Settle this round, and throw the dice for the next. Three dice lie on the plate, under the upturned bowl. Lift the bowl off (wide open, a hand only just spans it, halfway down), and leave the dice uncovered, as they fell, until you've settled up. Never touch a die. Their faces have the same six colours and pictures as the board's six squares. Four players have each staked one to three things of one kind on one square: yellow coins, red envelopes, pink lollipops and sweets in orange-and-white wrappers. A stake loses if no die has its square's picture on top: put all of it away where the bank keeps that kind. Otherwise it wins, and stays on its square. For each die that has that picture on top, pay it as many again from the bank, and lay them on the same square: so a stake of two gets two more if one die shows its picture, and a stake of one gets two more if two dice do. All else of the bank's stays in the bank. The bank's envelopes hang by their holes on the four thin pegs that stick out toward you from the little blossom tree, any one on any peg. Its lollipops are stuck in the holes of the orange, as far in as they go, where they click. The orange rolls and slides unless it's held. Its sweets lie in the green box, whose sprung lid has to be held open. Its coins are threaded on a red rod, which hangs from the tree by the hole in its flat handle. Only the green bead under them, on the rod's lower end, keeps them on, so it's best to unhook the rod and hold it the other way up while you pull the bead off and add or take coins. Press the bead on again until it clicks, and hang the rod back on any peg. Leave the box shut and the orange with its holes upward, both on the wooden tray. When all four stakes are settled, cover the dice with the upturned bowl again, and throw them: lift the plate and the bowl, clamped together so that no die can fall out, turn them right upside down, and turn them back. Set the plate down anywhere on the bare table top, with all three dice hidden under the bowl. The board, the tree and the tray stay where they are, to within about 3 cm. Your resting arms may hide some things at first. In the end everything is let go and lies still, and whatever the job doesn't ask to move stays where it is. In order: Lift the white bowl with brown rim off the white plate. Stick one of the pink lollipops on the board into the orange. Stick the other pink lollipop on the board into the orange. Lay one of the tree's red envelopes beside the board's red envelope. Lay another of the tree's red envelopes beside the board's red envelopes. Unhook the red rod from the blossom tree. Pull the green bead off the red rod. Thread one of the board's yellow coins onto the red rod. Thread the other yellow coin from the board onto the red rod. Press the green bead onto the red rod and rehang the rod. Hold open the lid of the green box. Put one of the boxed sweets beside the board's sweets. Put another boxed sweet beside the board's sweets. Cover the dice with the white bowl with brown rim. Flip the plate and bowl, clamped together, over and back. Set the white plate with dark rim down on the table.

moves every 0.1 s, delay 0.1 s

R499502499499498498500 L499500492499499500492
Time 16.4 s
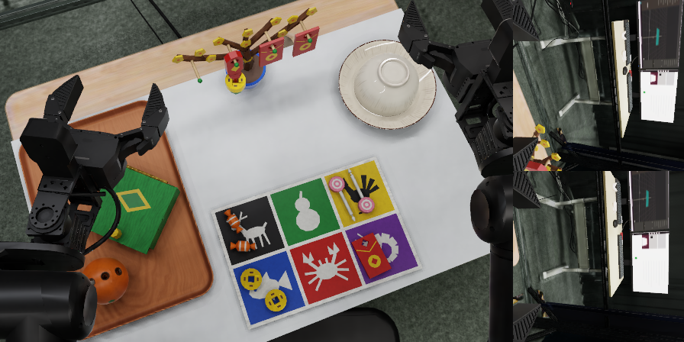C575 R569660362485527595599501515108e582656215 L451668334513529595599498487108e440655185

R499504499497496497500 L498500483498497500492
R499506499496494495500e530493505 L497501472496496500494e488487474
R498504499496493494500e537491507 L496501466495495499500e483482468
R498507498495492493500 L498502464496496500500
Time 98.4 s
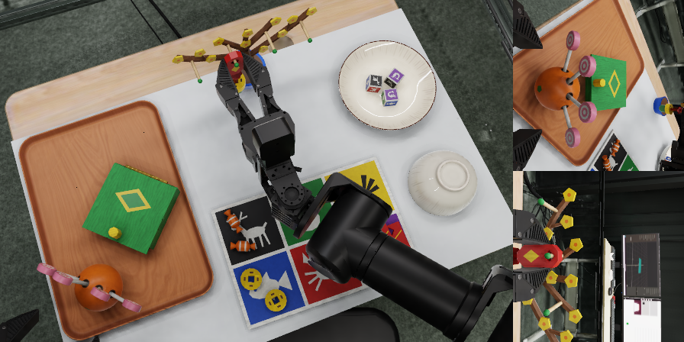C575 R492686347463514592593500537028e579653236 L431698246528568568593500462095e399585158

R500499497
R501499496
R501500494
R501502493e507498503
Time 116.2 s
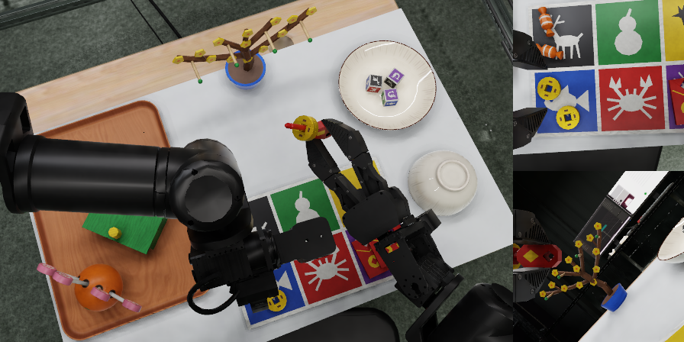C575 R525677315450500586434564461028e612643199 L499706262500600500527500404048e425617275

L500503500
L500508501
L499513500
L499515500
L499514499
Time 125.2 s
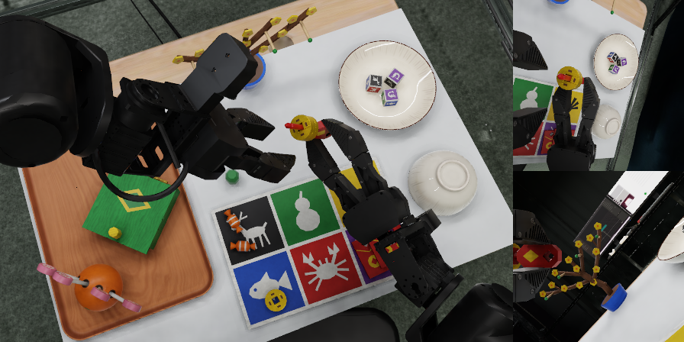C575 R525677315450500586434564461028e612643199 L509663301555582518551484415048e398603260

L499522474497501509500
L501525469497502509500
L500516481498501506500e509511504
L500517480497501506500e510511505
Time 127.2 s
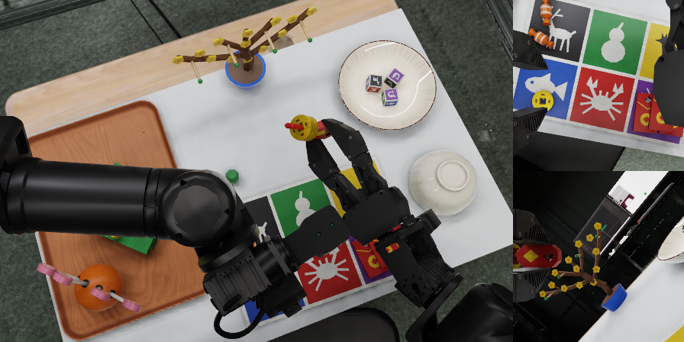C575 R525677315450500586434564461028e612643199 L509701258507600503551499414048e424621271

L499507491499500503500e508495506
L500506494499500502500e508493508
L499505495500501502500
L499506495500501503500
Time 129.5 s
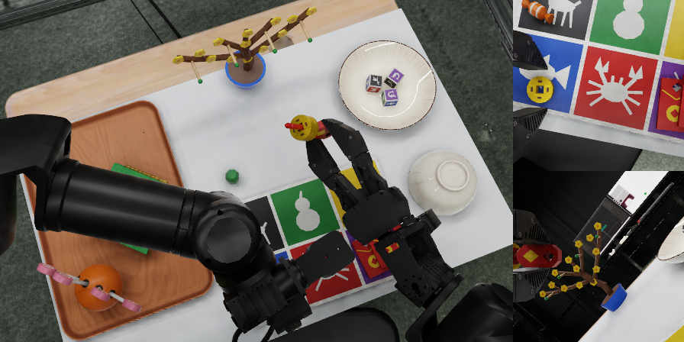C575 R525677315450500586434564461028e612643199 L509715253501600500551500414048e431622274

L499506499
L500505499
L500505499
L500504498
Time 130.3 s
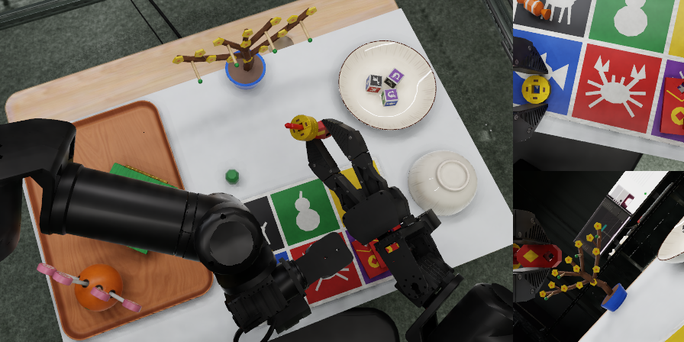C575 R525677315450500586434564461028e612643199 L509717253500600500551500414037e432623274

L500500500500500500466
L500500499500500500466
L500500499500500500466
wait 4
L500493501
L500485501
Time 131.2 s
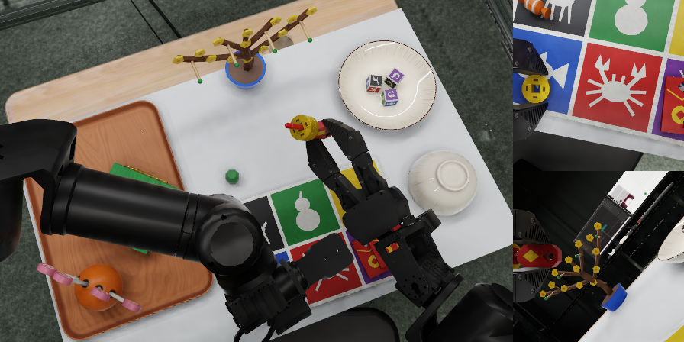C575 R525677315450500586434564461028e612643199 L508716253500600500551500414035e430622274

L501471512501500496490
L501462521502499492490
L500458534504499489490
L500457539504499487490
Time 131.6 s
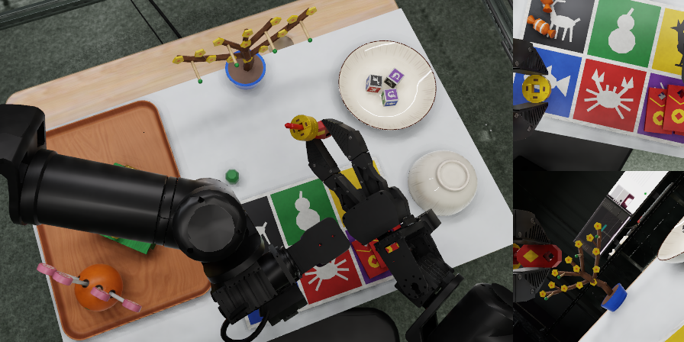C575 R525677315450500586434564461028e612643199 L508703259510600502551497414035e422615274

L500457544505498486490
L500457544505498485490
L499457543504499485490
L499457544504499486490e471487482
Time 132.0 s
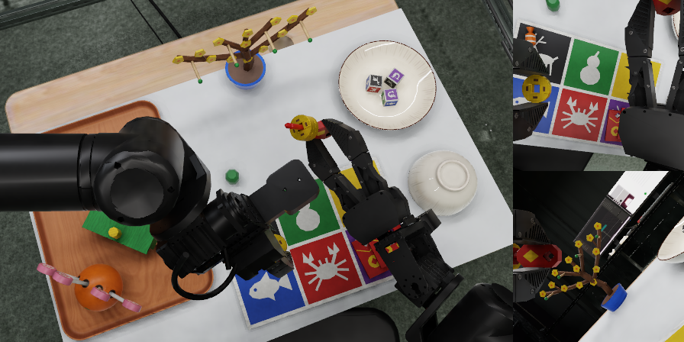C575 R525677315450500586434564461028e612643199 L508686276531595508551490415035e408606269

L499457544505498486490e475490482
L500458543505497486490
L498458542504498486490
L499457543504498486490
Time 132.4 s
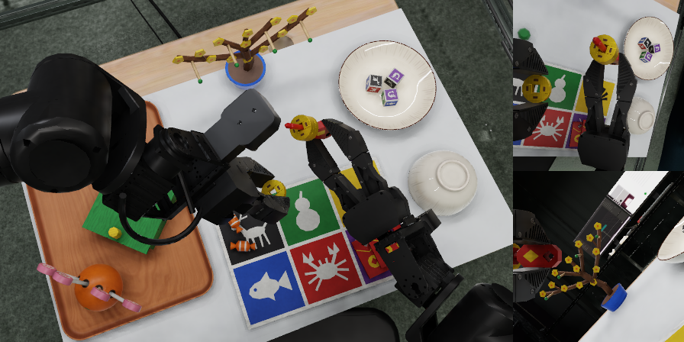C575 R525677315450500586434564461028e612643199 L507669293549586514550485415035e398601262

L499463542504497488490
L502469537504498488490
L502484524503499493490
L502497511
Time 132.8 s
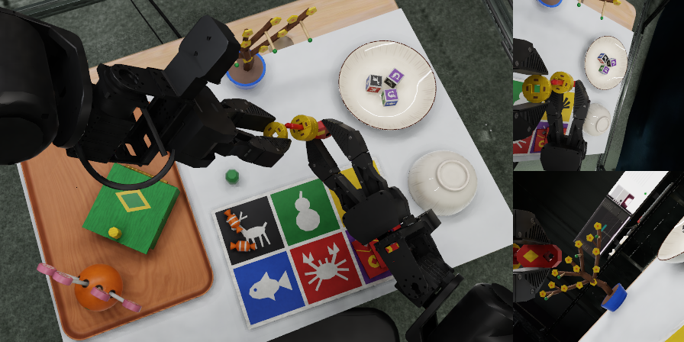C575 R525677315450500586434564461028e612643199 L507657308561577520550482415035e395598258

L505502504500500499490
L504502504e503507501
L502502502
L502501501
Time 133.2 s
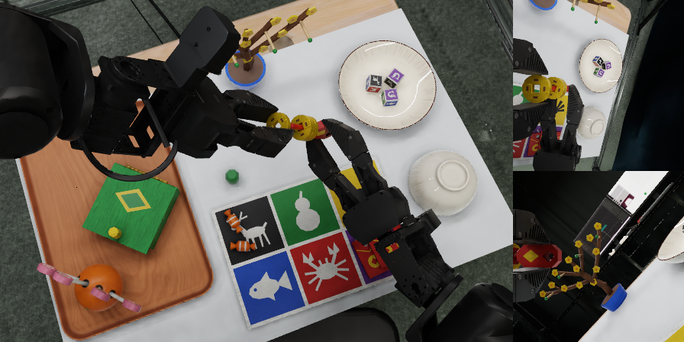C575 R525677315450500586434564461028e612643199 L509657309562576520550482415035e395600259

hold
hold
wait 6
L501501501
L502502502
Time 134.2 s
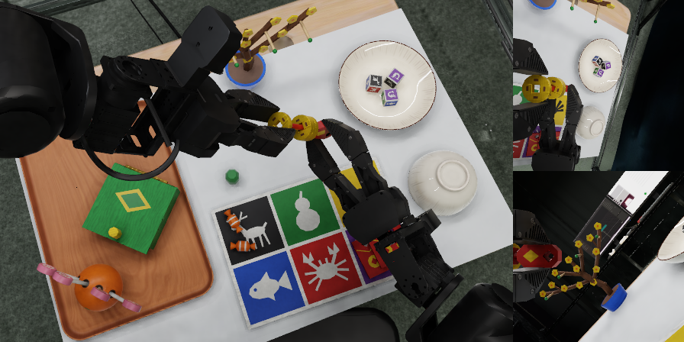C575 R525677315450500586434564461028e612643199 L509658309562576520550482415035e396600259

L504504502
L506506501
L507508501
L507509501
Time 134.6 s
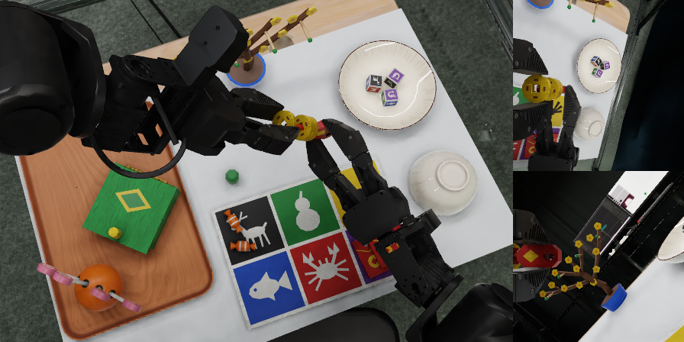C575 R525677315450500586434564461028e612643199 L511660310562576520550482415035e398602261

L507510501
L506509501
L505507501
L505506501
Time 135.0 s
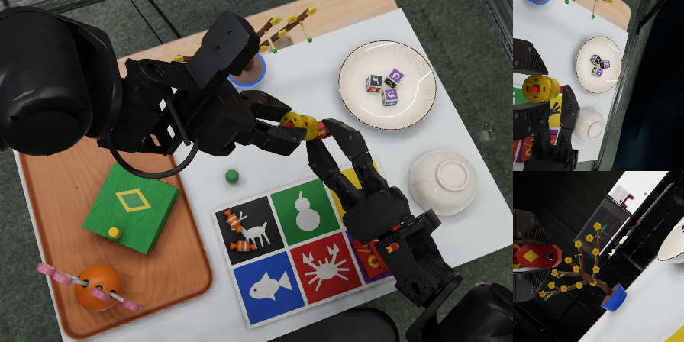C575 R525677315450500586434564461028e612643199 L514663311562576520550482415035e400603262

L503504500
L503504500
L504506501
L504506500
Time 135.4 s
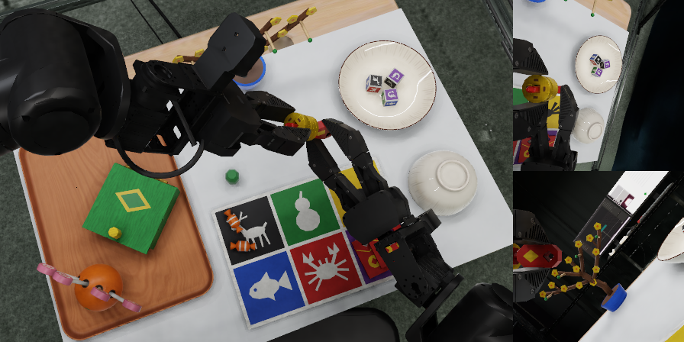C575 R525677315450500586434564461028e612643199 L515665311562576520550482415035e401604263

L502503500
hold
hold
hold
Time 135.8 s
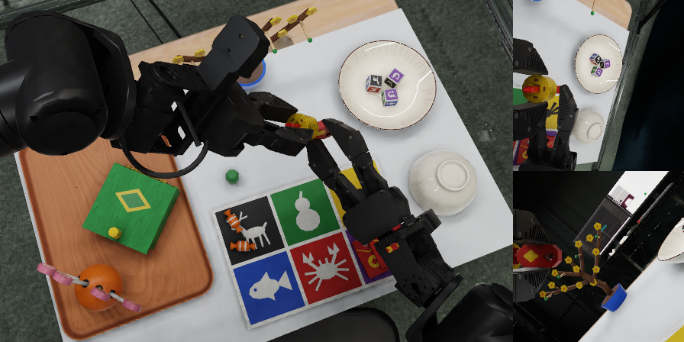C575 R525677315450500586434564461028e612643199 L516665311562576520550482415035e401605263

hold
L500501499500500499514
L500500500500500499514
L500500499499500500512
L500500499500500500505
hold
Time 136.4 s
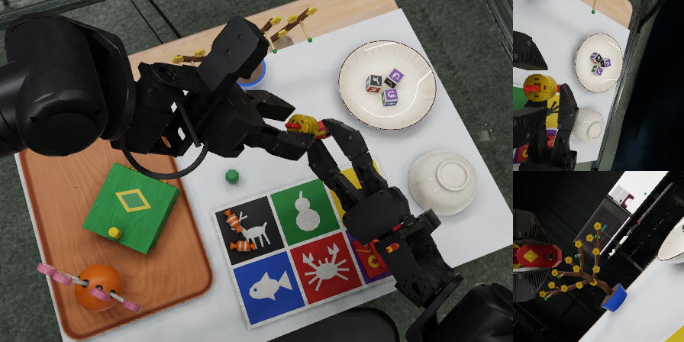C575 R525677315450500586434564461028e612643199 L516666311562576520550481415048e401605263

hold
hold
hold
L495494499
L490488497
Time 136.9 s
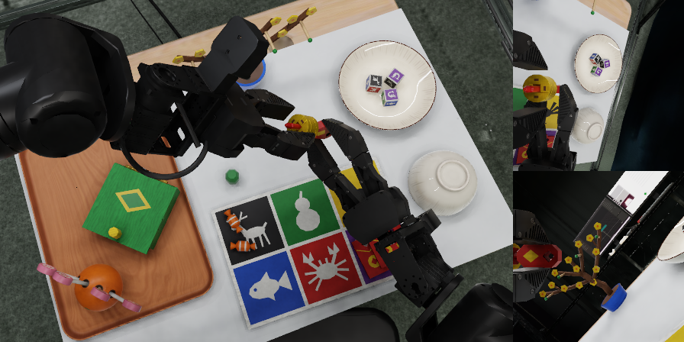C575 R525677315450500586434564461028e612643199 L515665311562576520550481415048e400604262

L483485497499499502500
L477485495499499504500
L478503498498497508500
L481522499495495512500
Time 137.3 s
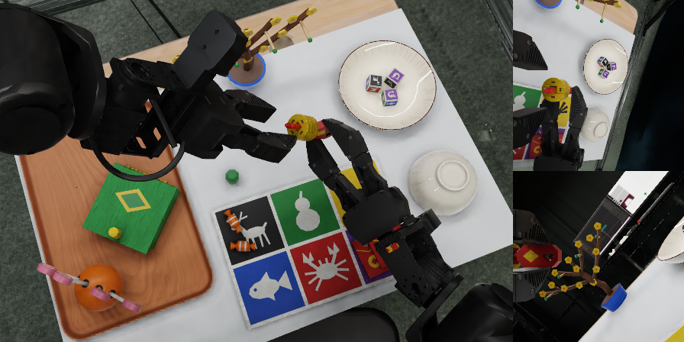C575 R525677315450500586434564461028e612643199 L508662309558579519552482417048e397601260

L490519498496497508500
L492519500497497508500
L489528499495495511500
L490528498495496510500
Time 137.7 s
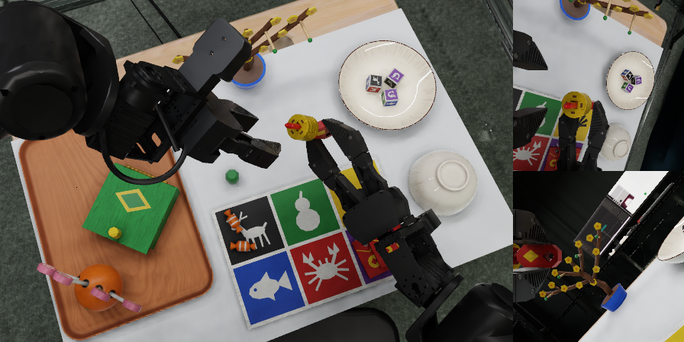C575 R525677315450500586434564461028e612643199 L503671308545587517560484421048e400602264

L489529499496496511500e515511509
L488532499495495512500e518512511
L491528497494496509500
L488529499495496510500
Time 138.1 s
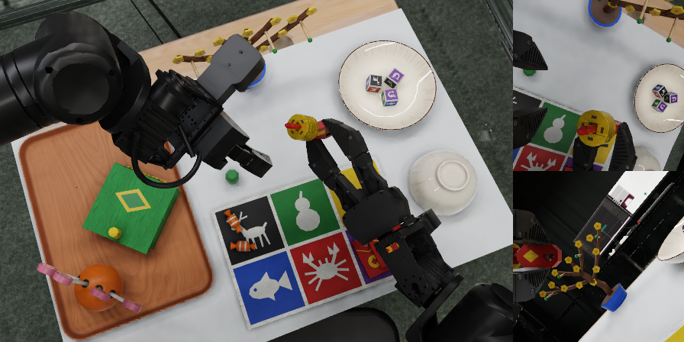C575 R525677315450500586434564461028e612643199 L498684307529595512568489427048e408605269

L487532499495495512500
L490529498495496511500
L491524498495497509500
L491521499496497508500
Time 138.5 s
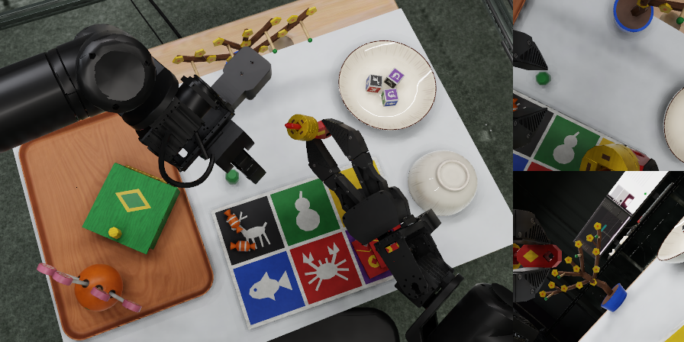C575 R525677315450500586434564461028e612643199 L494695306514599506573494432048e414608272

L492518500497497507500
L494514499498498505500
L495511499498499504500
L497508499498499503500
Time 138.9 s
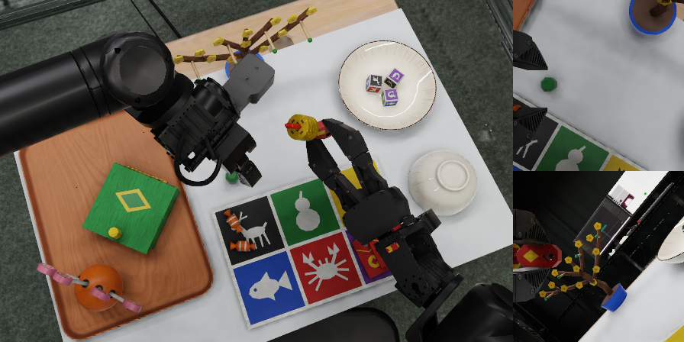C575 R525677315450500586434564461028e612643199 L491701306506600503576497435048e418609274

L497507499499499503500
L497507500499499503500
L498508499499499503500
L497507499499499503500
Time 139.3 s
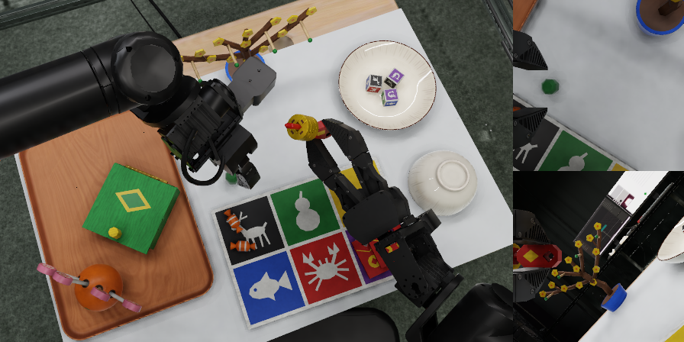C575 R525677315450500586434564461028e612643199 L490704306502600501577499436048e421610275

L497506499
L498503500
hold
hold
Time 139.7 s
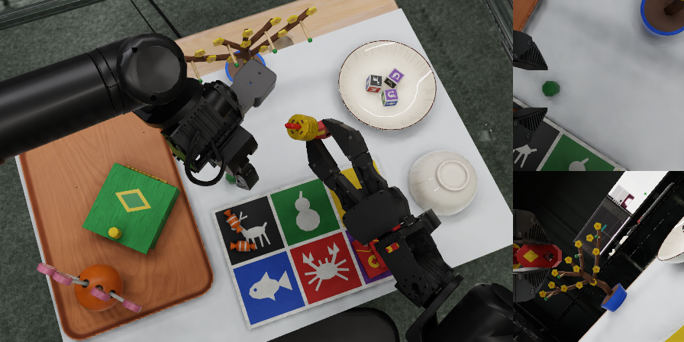C575 R525677315450500586434564461028e612643199 L490705306501600501577500436048e422611276

hold
L500505500
L501509500
L501514499
L501515500
L500514500
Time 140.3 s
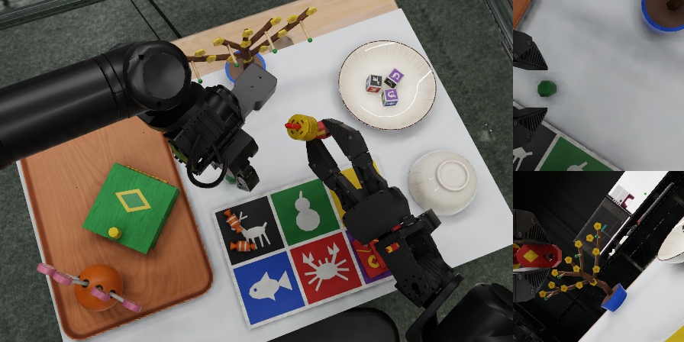C575 R525677315450500586434564461028e612643199 L490710306501600501577500436048e423612276

L501507500
L501506500
L501507501
L500508500
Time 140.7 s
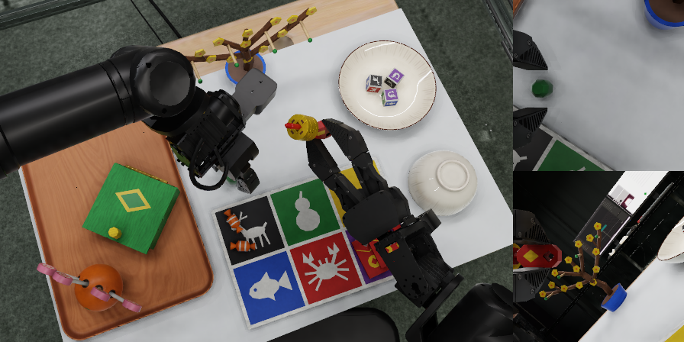C575 R525677315450500586434564461028e612643199 L490713306501600501577500436048e424614275

L500508500
L500506500
L500505500
L501505500
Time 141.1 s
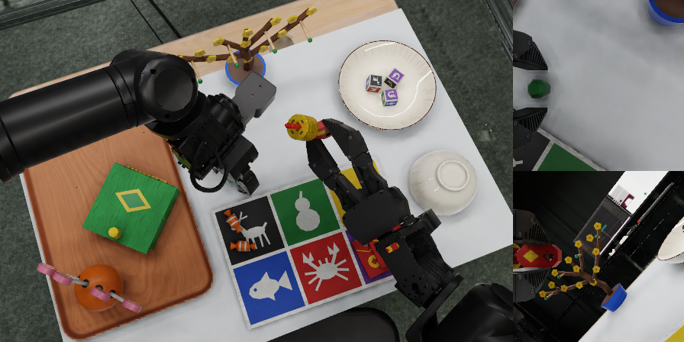C575 R525677315450500586434564461028e612643199 L490716306501600501577500436048e425615275

L501503500
hold
L500500500500499500460
L500500500500499500460
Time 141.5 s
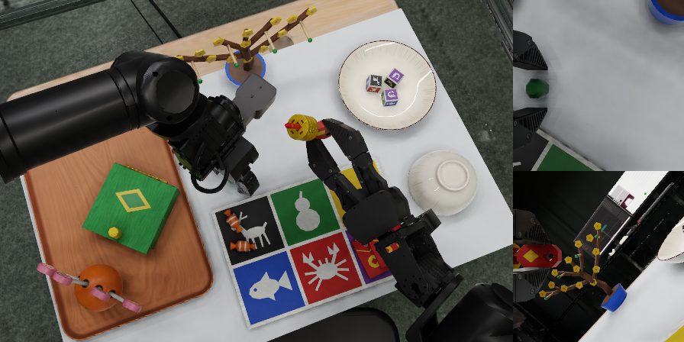C575 R525677315450500586434564461028e612643199 L490717306501600500577500436038e425615275

L500500500500500500463
L500500500500500500478
L500500500500500500478
L500500500500500500478
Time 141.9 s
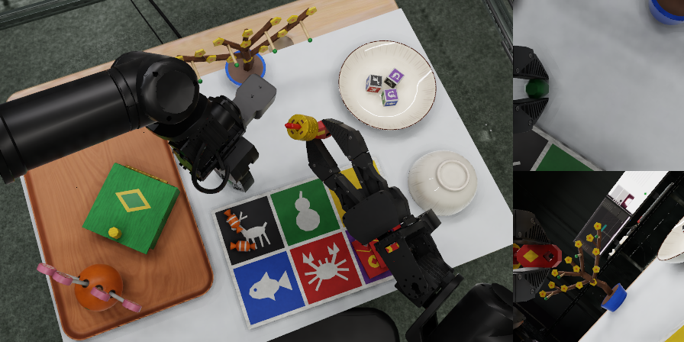C575 R525677315450500586434564461028e612643199 L490717306501600500577500436024e425615275

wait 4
L500492501
L500484501
L503468502502502497490
L506457502504504494490
L511451503507507489490
